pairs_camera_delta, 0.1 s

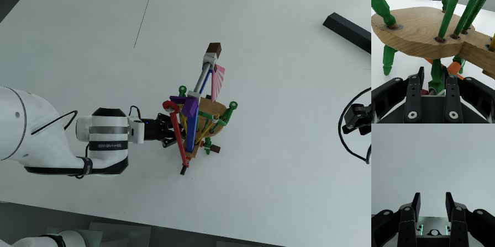R 420 15 496, -1 45 89, 100 9 -3, 39. L -10 24 748, 89 2 45, 26 80 -55, 34. Camera 756, 1 -45 -89

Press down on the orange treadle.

R: position x=+0 y=+0 z=+0 grip=+1 | L: position x=-33 y=+2 z=-20 rotation rx=-0.4 ry=+0.4 rz=+0.9 grip=-1
